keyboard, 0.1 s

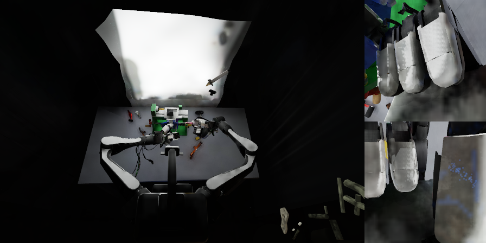R 106 1169 673, -53 22 82, 0 -97 26, 14, tips 40 94 67, 43 53 72, 26 76 4, 40 74 -8, 53 73 -26. L -47 1188 659, 3 1 100, 1 100 -1, 16, tips 37 -94 69, 36 -51 71, 20 -73 12, 33 -72 -2, 47 -71 -16. Camera 1301, 2 86 51, 100 -2 0

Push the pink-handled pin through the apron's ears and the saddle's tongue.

R> a2 x14 L> x16
